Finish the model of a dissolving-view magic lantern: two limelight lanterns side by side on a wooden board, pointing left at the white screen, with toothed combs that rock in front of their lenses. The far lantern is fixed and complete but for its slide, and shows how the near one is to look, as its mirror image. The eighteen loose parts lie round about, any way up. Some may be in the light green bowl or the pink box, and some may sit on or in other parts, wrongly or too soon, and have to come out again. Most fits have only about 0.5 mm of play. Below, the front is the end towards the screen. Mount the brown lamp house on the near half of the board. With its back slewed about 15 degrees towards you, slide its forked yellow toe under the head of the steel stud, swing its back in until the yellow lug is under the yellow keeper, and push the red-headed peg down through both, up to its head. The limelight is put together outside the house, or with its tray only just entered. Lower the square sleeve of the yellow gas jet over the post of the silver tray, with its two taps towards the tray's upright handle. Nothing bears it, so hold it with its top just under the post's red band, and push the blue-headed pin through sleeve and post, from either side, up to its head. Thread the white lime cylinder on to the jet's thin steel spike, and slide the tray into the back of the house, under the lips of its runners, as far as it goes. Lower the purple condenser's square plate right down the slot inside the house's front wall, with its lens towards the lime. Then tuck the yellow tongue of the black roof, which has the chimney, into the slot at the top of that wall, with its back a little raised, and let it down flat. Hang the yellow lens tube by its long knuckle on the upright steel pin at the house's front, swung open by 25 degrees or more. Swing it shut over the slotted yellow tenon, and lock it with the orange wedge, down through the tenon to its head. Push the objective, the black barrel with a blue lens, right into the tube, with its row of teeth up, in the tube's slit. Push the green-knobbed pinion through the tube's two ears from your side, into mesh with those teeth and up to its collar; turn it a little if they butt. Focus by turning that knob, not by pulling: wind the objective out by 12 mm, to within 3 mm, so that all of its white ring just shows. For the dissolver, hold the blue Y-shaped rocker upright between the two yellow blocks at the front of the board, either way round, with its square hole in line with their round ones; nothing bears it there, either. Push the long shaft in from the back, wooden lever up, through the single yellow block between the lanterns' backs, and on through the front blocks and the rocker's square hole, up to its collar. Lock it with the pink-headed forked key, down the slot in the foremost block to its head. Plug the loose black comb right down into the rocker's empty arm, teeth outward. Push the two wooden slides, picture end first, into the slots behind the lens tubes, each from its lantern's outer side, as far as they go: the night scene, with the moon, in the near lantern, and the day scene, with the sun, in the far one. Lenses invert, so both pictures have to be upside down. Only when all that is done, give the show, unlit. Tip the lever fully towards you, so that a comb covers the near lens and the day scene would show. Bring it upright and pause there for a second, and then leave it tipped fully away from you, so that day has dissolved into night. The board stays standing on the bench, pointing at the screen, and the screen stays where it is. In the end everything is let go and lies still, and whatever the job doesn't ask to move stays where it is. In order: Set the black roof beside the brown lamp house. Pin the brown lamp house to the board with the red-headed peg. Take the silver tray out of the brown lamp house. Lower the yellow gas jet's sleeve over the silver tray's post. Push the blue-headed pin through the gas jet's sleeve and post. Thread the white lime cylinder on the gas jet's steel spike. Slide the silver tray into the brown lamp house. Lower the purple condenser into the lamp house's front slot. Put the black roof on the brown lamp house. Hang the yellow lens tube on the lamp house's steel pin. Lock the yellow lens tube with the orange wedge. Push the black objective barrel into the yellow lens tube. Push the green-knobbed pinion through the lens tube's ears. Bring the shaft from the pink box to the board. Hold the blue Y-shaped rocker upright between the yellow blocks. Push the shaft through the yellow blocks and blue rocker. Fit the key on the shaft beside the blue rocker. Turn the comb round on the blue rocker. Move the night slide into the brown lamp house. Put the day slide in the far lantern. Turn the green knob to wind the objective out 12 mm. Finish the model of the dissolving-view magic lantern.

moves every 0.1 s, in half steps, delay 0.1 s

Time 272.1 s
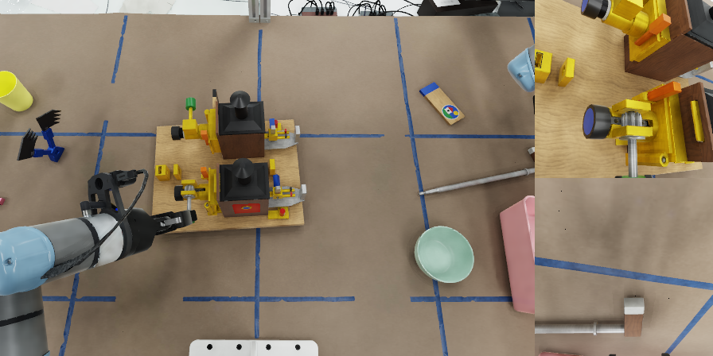C570 R669681343514575436598498519041 L461670291547581537586449503022

L494502500498500566490
L494500500498500566490
L494500498498500566490
L494500498496500566490
